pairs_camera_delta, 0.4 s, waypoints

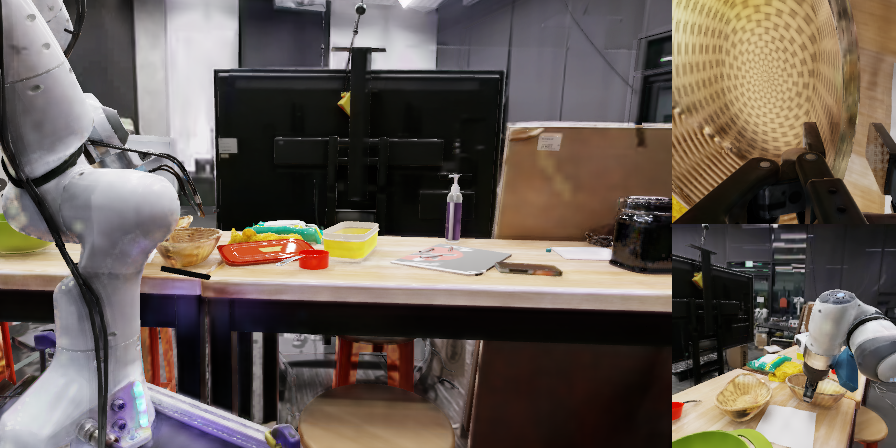R -426 35 1012, 35 86 38, -92 40 -5, 30. Camera 229, 2 -99 -14

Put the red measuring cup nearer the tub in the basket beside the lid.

position x=-7 y=-34 z=-15 rotation rx=-0.2 ry=+0.2 rz=-0.1
